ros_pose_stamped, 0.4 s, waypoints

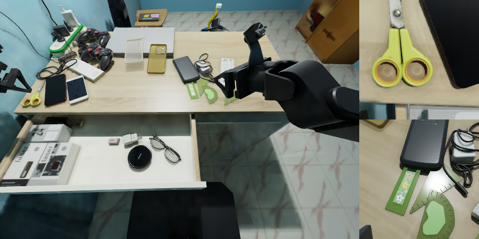R 519 -110 153, 71 41 -57, 50 -87 0, 70. L 523 566 87, 18 4 -98, 5 -100 -3, 76. Base. Camera 220 26 423, 50 0 -87, 1 -100 0
right_pose: {position: {x: 0.5191, y: -0.1099, z: 0.1529}, orientation: {x: -0.854, y: -0.230, z: -0.450, w: 0.119}}
right_gripper: {position: 0.0704}
left_pose: {position: {x: 0.5228, y: 0.5657, z: 0.0868}, orientation: {x: -0.995, y: -0.021, z: -0.093, w: 0.019}}
left_gripper: {position: 0.0758}
base: {forward: 0.0000, left: 0.0000, turn_left: 0.000}

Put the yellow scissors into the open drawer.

right_pose: {position: {x: 0.5189, y: -0.1098, z: 0.1528}, orientation: {x: -0.854, y: -0.230, z: -0.450, w: 0.120}}
right_gripper: {position: 0.0719}
left_pose: {position: {x: 0.5225, y: 0.5887, z: 0.0566}, orientation: {x: -0.995, y: -0.020, z: -0.094, w: 0.016}}
left_gripper: {position: 0.0771}
base: {forward: 0.0000, left: 0.0000, turn_left: -0.001}
